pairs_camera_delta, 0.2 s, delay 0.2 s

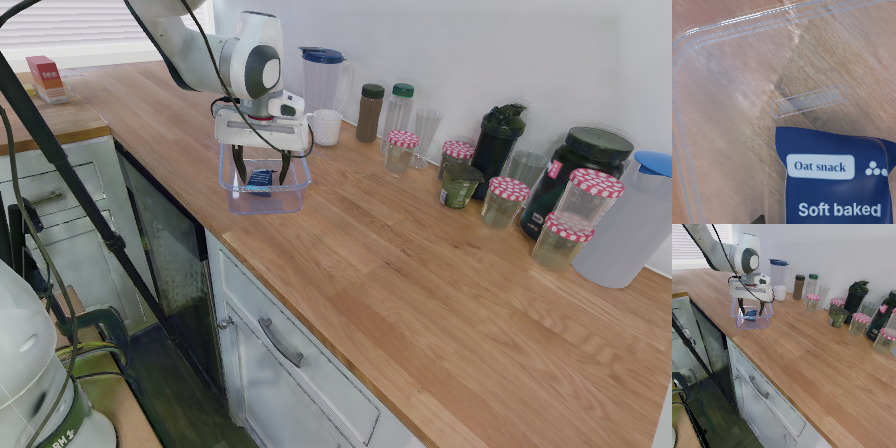R -172 -110 867, -10 80 60, 99 9 5, 79. Camera 468, 10 -80 -60

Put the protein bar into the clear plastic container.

position x=+3 y=-24 z=-14 rotation rx=-0.1 ry=+0.0 rz=+0.1 grip=+1
